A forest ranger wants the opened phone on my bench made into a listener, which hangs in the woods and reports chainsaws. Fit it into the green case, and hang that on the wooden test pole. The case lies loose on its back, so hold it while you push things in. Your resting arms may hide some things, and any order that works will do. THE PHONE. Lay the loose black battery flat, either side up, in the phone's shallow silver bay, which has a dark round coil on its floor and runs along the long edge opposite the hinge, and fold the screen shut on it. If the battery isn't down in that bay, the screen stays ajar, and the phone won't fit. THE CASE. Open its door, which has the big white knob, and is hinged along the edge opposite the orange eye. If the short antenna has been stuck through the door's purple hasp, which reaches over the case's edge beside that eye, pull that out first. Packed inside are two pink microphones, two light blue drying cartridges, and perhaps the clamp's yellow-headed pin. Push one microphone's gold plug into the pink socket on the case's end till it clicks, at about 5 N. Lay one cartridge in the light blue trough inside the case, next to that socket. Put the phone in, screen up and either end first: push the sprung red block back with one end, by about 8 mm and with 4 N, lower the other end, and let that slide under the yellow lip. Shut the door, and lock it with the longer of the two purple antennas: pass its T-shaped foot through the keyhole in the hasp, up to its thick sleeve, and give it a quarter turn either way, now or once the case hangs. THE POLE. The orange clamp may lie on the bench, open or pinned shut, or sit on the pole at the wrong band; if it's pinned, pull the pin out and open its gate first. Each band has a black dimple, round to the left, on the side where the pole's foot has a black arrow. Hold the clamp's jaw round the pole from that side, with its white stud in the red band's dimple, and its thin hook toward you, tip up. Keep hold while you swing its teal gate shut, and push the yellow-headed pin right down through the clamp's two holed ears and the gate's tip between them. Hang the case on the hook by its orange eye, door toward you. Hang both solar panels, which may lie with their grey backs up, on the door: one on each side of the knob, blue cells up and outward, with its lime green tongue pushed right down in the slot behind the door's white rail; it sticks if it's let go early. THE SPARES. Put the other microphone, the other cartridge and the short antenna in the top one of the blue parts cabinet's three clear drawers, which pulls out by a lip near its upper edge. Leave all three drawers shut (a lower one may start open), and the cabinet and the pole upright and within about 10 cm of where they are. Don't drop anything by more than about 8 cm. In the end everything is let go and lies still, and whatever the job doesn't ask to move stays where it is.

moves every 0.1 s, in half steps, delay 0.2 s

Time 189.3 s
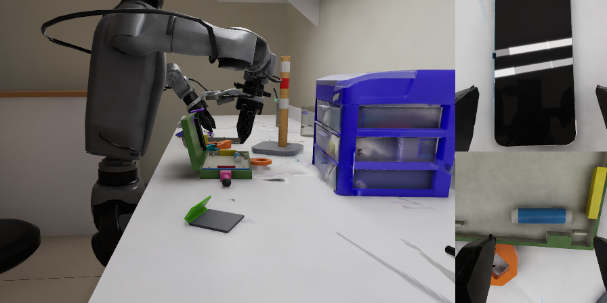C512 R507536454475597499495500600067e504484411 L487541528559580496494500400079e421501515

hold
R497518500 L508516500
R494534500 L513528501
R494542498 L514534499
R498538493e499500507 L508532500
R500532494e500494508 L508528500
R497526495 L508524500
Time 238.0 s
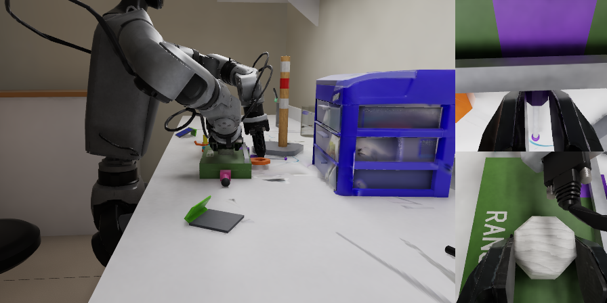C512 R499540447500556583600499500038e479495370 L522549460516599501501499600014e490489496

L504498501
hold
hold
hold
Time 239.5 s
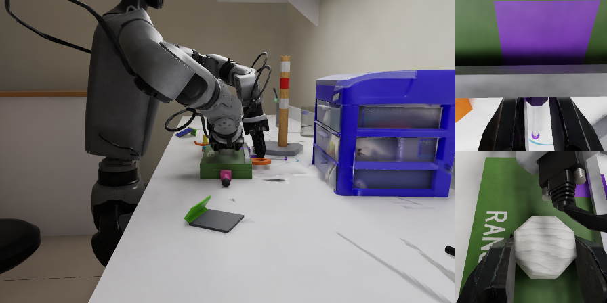C512 R499540446501556583600499500038e479495370 L522549460517599497499503600014e489489498

L494496495462506501490
L494498495462506501490
L494498495460506499490
L494498495459506501490
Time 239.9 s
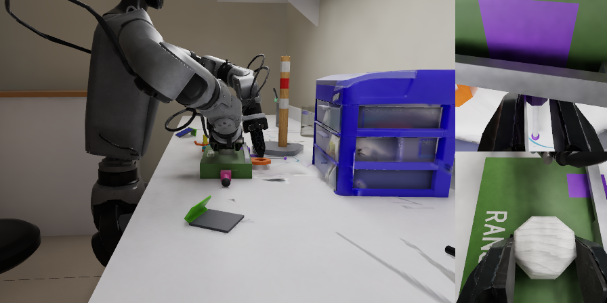C512 R499540446501556583600499500038e479495370 L522549460517596477498524597014e485490504

L496498496459506501490
L494498498460506502490
L494498498460504502490
L494498498460504502490
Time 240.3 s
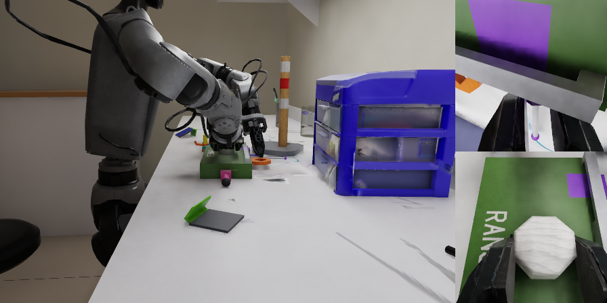C512 R499540446501556583600499500038e479495370 L522549459517587453499547588014e481491508

L493498499460504502490
L493500499475504501490
L493500499487502502490
L493502499
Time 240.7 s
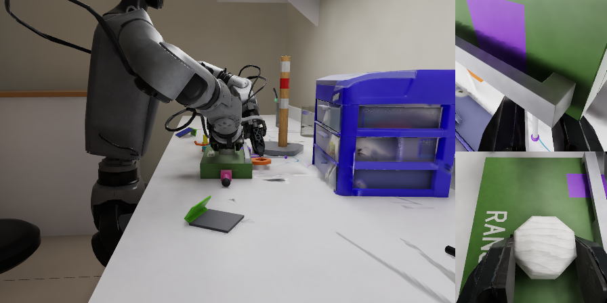C512 R499540446501556583600499500038e479495370 L522548459517573434500567575014e479493509

L493502499
L493502499
L493502499
L493502499
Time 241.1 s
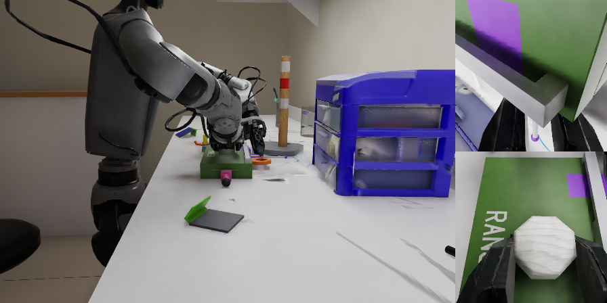C512 R499540446501556583600499500038e479495370 L522548459518571432500569572014e479494509

L493502499
L494502500
L494502500
L494502500
L496502499
L496502499
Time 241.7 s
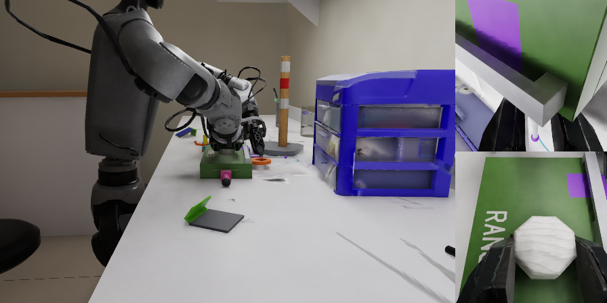C512 R499540446501556583600499500038e479495370 L522548459517571432500569572014e479494509

L496502499
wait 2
L497502500501502501514
L497502500501502501507
hold
L506506505
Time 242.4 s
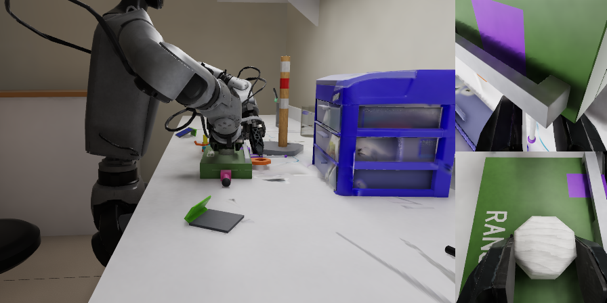C512 R499540446501556583600499500038e479495370 L521548459516570431500570571019e479494509

L506504505
L506504502
L506502502
L506500505515496498500
L507498507530496497500
L507498507540496498500
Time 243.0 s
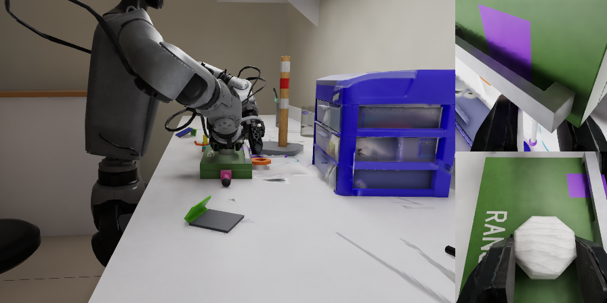C512 R499540446501556583600499500038e479495370 L521548458515572432501569573019e479493509

L507498507540496498500
L510498506541496496500
L512498505541496496500
L512496505541494496500
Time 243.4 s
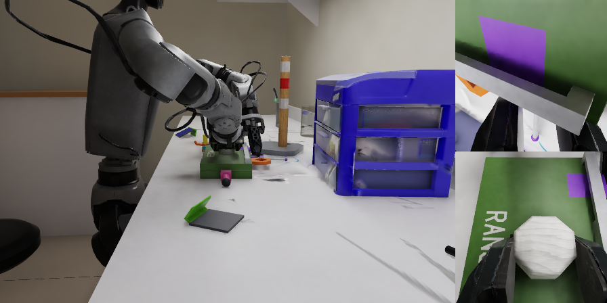C512 R499540446501556583600499500038e479495370 L520548459514586452502549587019e481491508

L513496506541494496500
L513494506538494496500
L515494508538494496500
L513492506534492495500
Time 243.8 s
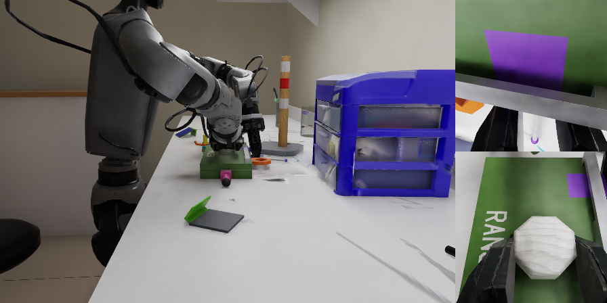C512 R499540446501556583600499500038e479495370 L520549459514596476503524597019e485490503

L513490504531494495500
L514492502521494495500
L516494501514494496500
L516494501507494495500
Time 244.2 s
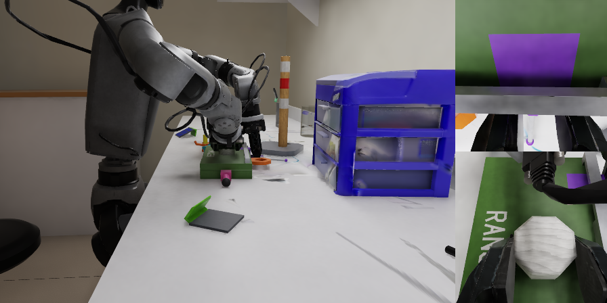C512 R499540446501556583600499500038e479495370 L520549460514599495502505600019e488490499

L514492502501494496500e500504497
L514490502498494496480
L516490501497496495480
L514490499497498495487
